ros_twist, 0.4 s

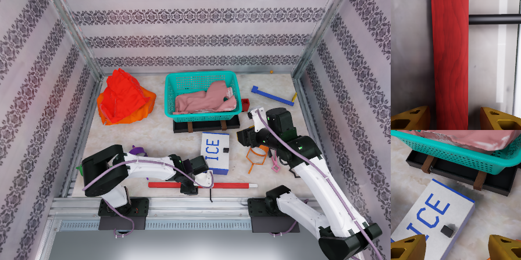R 226 -177 249, 59 44 -68, 46 -87 -16, 46. L 91 16 15, -1 -26 -97, -100 1 0, 37. Camera -164 -4 945, 50 2 -87, 0 -100 -2

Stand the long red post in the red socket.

right_twist: {linear: {x: 0.000, y: 0.000, z: 0.000}, angular: {x: 0.00, y: 0.00, z: 0.00}}
right_gripper: {position: 0.046}
left_twist: {linear: {x: -0.002, y: 0.002, z: -0.002}, angular: {x: 0.00, y: 0.00, z: 0.00}}
left_gripper: {position: 0.031}
